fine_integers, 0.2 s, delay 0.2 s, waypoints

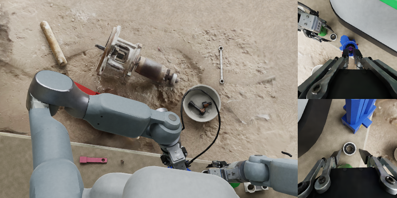R 121 -199 126, -11 39 -91, 97 26 -1, 59. L 132 -58 259, -35 -24 -91, -51 86 -3, 13. Camera 100 44 1551, 21 3 -98, 14 -99 0
12143,-19937,12639,-16953,-22065,-3532,5940,13190,-5835,25937,7098,-26290,2016,1252

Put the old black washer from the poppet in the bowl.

13202,-22196,19081,-16997,-22089,-3582,2642,13191,-5969,30767,7047,-26292,2057,0
